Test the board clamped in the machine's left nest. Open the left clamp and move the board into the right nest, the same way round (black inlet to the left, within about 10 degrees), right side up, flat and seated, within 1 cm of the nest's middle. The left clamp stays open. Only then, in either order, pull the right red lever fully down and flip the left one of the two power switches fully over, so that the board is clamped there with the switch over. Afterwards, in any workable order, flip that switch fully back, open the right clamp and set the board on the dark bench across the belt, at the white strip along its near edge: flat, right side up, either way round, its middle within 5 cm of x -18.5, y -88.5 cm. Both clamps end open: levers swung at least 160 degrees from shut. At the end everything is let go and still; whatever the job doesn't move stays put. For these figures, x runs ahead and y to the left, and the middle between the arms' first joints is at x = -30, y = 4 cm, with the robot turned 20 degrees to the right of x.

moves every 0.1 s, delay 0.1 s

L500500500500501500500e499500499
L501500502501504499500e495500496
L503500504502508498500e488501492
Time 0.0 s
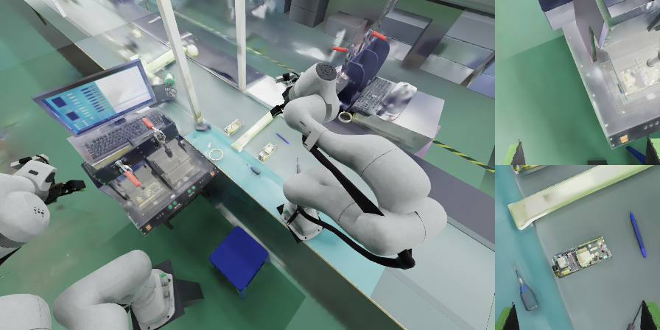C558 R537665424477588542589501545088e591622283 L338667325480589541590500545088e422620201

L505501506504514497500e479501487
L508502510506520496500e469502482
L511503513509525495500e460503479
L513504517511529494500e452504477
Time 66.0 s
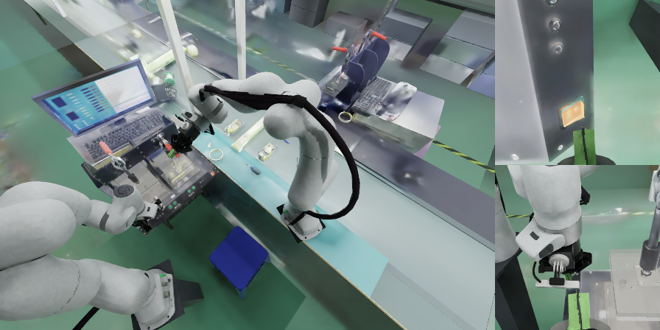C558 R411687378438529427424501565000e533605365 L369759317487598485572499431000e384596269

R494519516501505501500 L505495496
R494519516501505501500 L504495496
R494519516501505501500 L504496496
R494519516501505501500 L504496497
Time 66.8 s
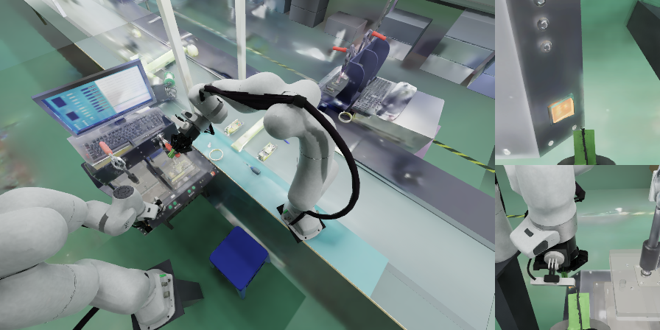C558 R411687378438529427424501565000e533605365 L371758316488598486573499431000e383595265

R494519516501505501500 L498501500
R494519516501505501500 L498502500
R494519516501505501500 L498502500
R494519516501505501500 L498502500
R494519516501505501500 L498502500
R494519516501505501500 L498502500
R494519516501505501500 L498502500
R494519516501505501500 L498502500
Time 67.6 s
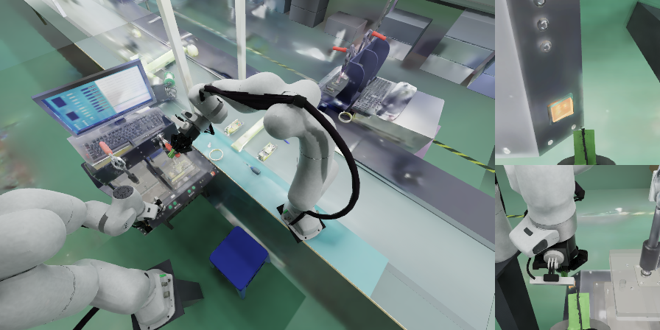C558 R411687378438529427424501565000e533605365 L371757316488598486573499432000e383595264

R494519516501505501500 L498502500
R494519516501505501500 L499502500
R494519516501505501500 L499502500
R494519516501505501500 L499502500
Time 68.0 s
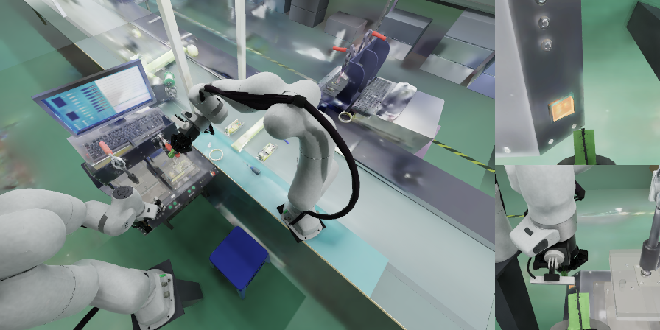C558 R411687378438529427424501565000e533605365 L371757316488598486573499432000e383595264

R494519516501505501500 L499502500
R494519516501505501500 L499502501
R494519516501505501500
R494519516501505501500 L499501502
R494519516501505501500 L499500503
R494519516501505501500 L499500503
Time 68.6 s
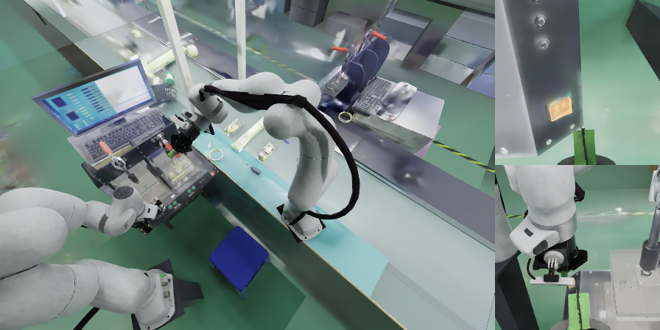C558 R411687378438529427424501565000e533605365 L371758315488598486573499431000e383595265

R494519516501505501500 L499499503
R494519516501505501500
R494519516501505501500
R494519516501505501500
